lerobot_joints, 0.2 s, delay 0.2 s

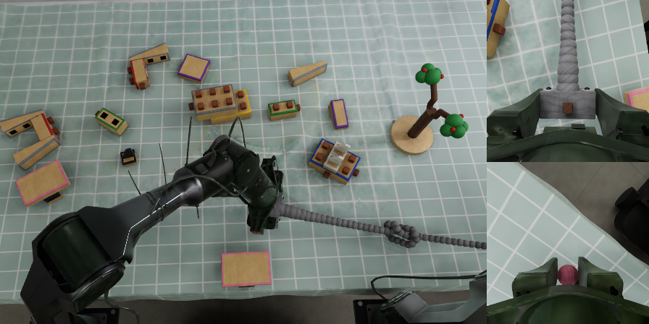R joints -61 92 -53 0 56 -100, 126 -530 60, 0 0 -100, -61 79 0, 24. L joints -52 112 -84 -21 54 -118, 226 -80 66, -8 -36 -93, -98 22 0, 63. Camera 3 -12 856, 38 -1 -93, -3 -100 0
{"right_j1.pos": -61.5, "right_j2.pos": 92.3, "right_j3.pos": -52.7, "right_j4.pos": 0.3, "right_j5.pos": 56.2, "right_j6.pos": -99.9, "right_grip.pos": 24, "left_j1.pos": -51.7, "left_j2.pos": 112.3, "left_j3.pos": -83.6, "left_j4.pos": -21.3, "left_j5.pos": 53.7, "left_j6.pos": -117.7, "left_grip.pos": 63}

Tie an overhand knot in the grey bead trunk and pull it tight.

{"right_j1.pos": -58.7, "right_j2.pos": 92.3, "right_j3.pos": -47.0, "right_j4.pos": 0.2, "right_j5.pos": 50.8, "right_j6.pos": -97.0, "right_grip.pos": 0, "left_j1.pos": -51.7, "left_j2.pos": 114.2, "left_j3.pos": -80.6, "left_j4.pos": -22.5, "left_j5.pos": 49.5, "left_j6.pos": -115.6, "left_grip.pos": 22}
